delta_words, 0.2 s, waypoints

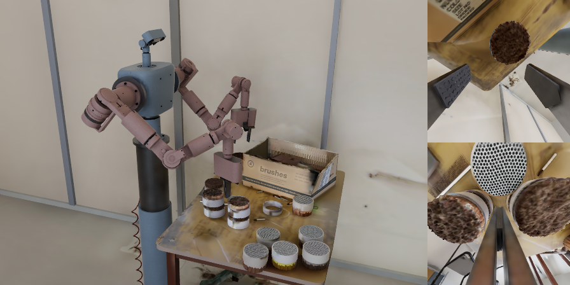R 62 836 1612, 0 100 1, 68 1 -73, 0. L 157 775 2161, -6 100 0, -91 -6 -40, 82. Camera 953, 0 34 94, 100 0 0

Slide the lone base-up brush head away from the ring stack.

R left 1 down 30 tipaway 0
